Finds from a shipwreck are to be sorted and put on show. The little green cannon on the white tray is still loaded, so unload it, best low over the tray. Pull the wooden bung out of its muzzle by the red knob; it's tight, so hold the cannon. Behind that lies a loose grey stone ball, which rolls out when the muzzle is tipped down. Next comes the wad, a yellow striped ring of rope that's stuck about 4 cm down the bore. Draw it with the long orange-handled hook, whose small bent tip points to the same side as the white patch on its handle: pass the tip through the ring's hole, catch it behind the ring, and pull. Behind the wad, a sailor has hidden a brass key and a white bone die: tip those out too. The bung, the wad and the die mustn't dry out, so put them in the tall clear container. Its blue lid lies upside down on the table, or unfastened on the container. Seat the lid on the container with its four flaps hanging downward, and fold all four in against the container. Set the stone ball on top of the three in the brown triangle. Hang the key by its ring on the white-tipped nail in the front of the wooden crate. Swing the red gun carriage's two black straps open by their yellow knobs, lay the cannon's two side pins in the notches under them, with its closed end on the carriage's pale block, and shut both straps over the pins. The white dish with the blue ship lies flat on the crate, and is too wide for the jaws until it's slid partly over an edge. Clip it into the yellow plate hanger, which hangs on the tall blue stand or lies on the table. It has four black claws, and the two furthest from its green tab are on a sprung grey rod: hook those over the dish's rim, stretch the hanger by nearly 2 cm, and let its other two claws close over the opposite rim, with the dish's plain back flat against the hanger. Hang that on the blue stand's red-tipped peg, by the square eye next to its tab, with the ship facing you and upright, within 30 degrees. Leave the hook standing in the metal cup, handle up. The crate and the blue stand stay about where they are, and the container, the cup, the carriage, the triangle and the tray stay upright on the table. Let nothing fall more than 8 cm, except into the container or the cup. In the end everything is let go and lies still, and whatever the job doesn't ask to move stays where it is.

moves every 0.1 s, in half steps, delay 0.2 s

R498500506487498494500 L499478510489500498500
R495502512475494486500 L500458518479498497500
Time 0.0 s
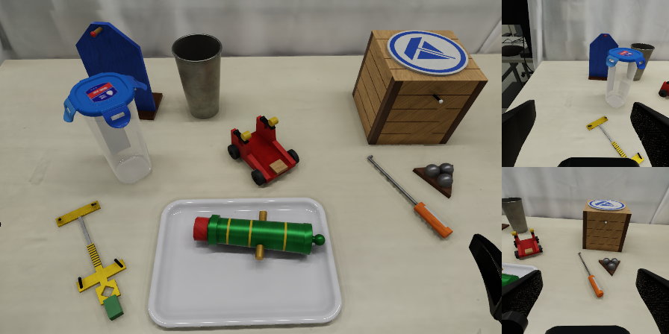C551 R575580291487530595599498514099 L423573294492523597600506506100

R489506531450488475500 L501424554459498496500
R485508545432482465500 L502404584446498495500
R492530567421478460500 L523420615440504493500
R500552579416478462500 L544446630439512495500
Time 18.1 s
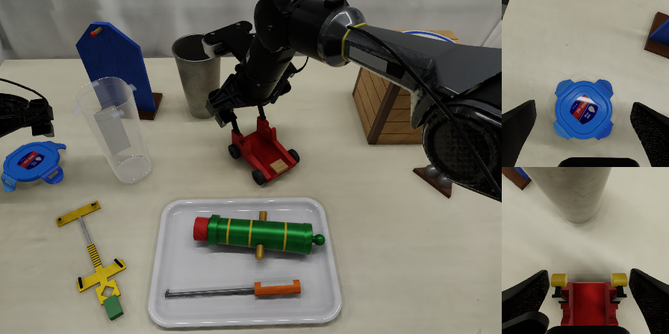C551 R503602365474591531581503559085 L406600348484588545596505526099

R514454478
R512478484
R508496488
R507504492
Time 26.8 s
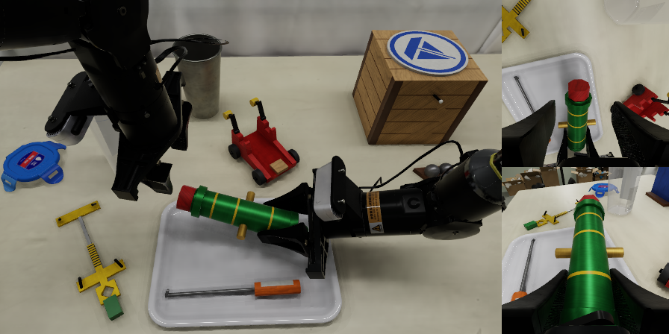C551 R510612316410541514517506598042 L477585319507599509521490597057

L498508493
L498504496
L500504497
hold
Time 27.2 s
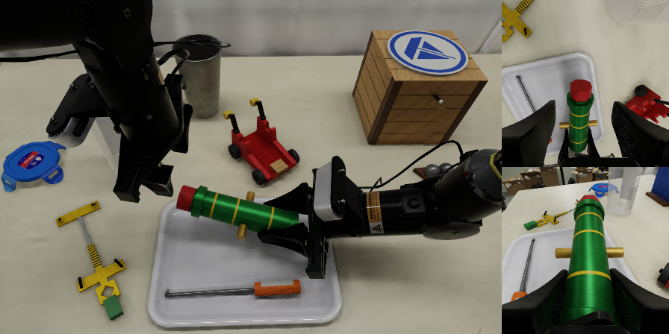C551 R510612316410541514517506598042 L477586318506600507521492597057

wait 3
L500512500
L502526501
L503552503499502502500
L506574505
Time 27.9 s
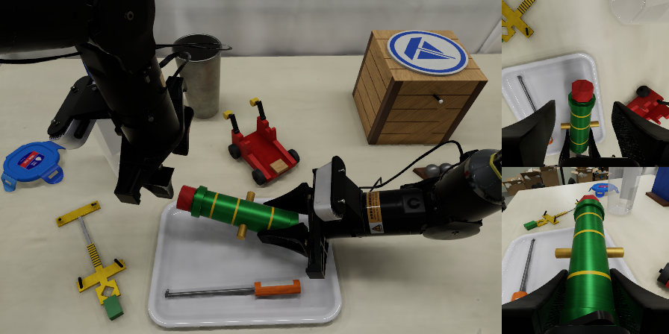C551 R510612316410541514517506598042 L476587317505600506521493598057

L506578508500502500500
L506572508
L506552508500502500500
L506536505
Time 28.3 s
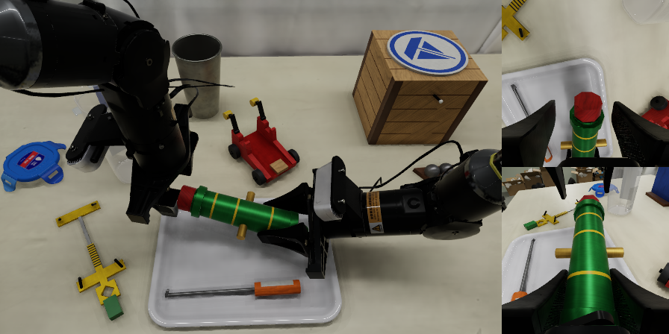C551 R510612316410541514517506598042 L477598318504600504521495598057

L505518504
L503508503
L503504503503502497460
L502504501501502498460
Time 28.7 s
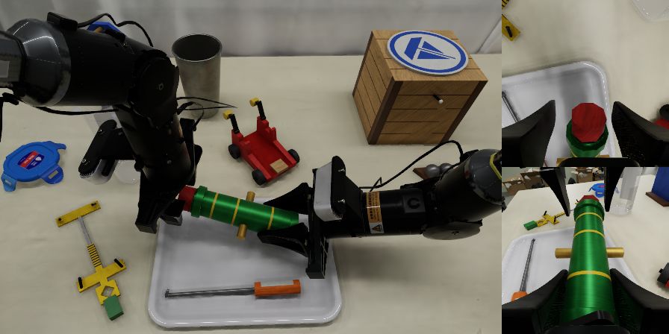C551 R510612316410541514517506598042 L477604318503600503521496598057

L502502501501502498460
L503502500501502498468
L503502500501502498468
L502500501501500498468
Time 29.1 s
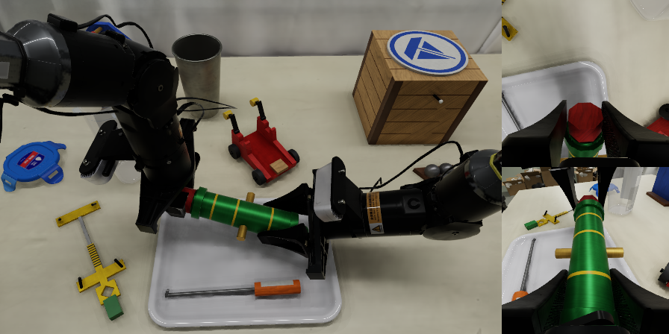C551 R510612316410541513517506598042 L477604318504600504522496598033

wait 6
L496498502
L490496502
L479494503
L469492505
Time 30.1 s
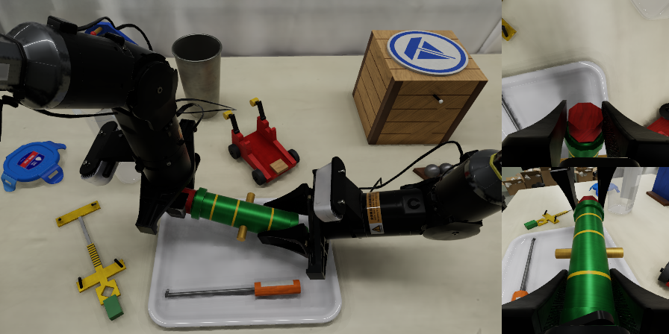C551 R510612316410541513517506598042 L477604318504600504522495597033

L455490509
L443488514
L444490513
L451490511
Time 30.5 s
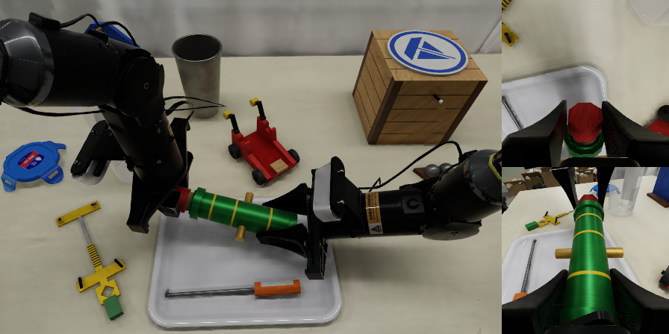C551 R509612316409540513517506598042 L474603319506600504522495597033

L469492505
L483494501
L490496499
L492496501
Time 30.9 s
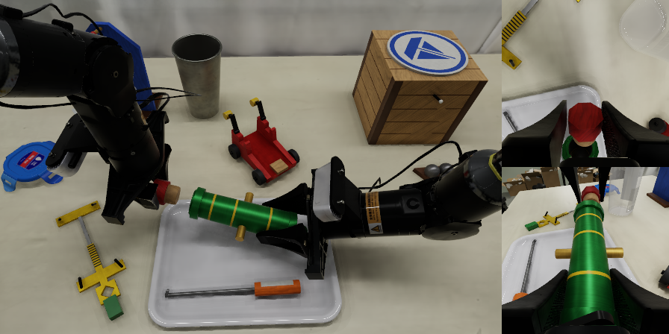C551 R509612316409540513517506598042 L468603321506600505521494598033

L492496501
L494496500
L494496500
L496498499
L496498499
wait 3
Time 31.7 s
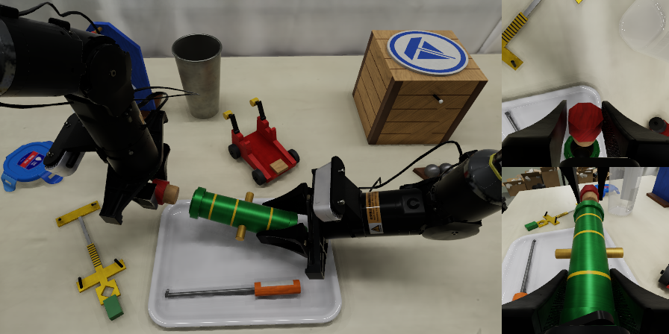C551 R510612316410540513517506598042 L467602321505600505521494597033

hold
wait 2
R510502495500500497490 L499478507507508501490
R522504490 L497458513514516499490
R545508481499502492490 L492416525530534496490
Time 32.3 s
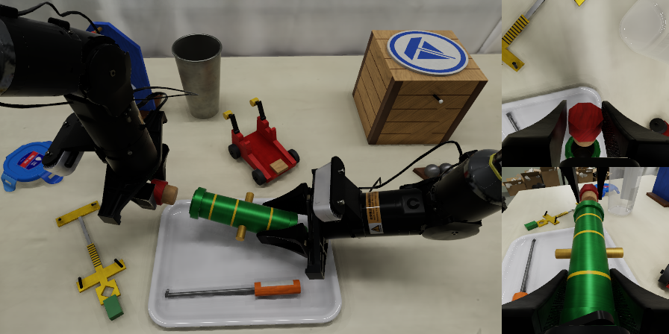C551 R510612316410541513517506598042 L467602321505600505522494597033

R562514471499504489490 L487382536542548494490
R573516465498504487490 L483362544551558499490
R576518460498504487490 L484354549556562506490
R574518461496506486490 L481362552555566516490
